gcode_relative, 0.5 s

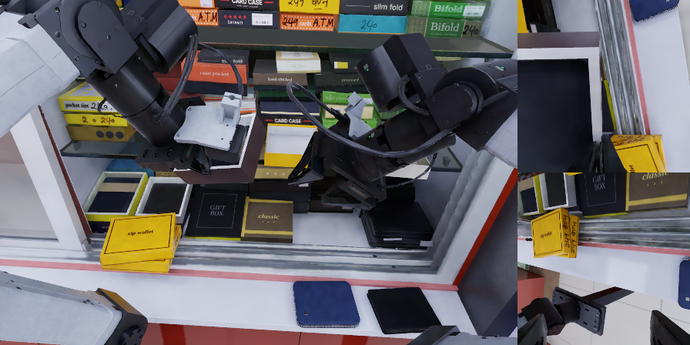R 165 -46 260, 32 61 -73, 16 -79 -59, 64. L 163 114 282, 38 -36 -85, -89 12 -45, 4. Camera -228 -1 538, 83 7 -55, 10 -99 2

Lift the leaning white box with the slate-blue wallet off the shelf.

T1 G91 G1 X0.0 Y0.0 Z0.0 A0.0 B0.0 C0.0 S63.6
T2 G91 G1 X4.2 Y-57.0 Z-51.2 A-22.0 B8.0 C-1.0 S2.0
